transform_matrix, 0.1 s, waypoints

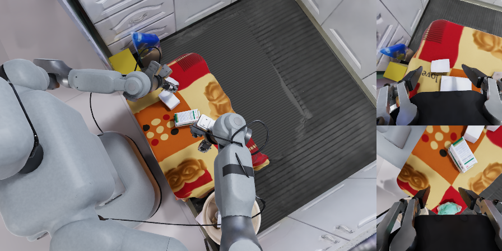R 402 -104 690, -10 14 -99, 81 59 0, 71. L 417 220 589, 46 17 -87, 37 -93 1, 93. Camera 269 -211 1700, 10 18 -98, 87 -50 0
right matrix: -0.580 0.808 -0.098 0.402 0.796 0.589 0.140 -0.104 0.171 0.003 -0.985 0.690; gripper: 0.071
left matrix: 0.808 0.369 0.460 0.417 0.326 -0.929 0.173 0.220 0.492 0.010 -0.871 0.589; gripper: 0.093

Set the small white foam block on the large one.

right matrix: -0.569 0.816 -0.098 0.400 0.804 0.577 0.143 -0.109 0.173 0.002 -0.985 0.693; gripper: 0.072
left matrix: 0.805 0.367 0.465 0.419 0.317 -0.930 0.186 0.224 0.501 -0.002 -0.865 0.590; gripper: 0.089
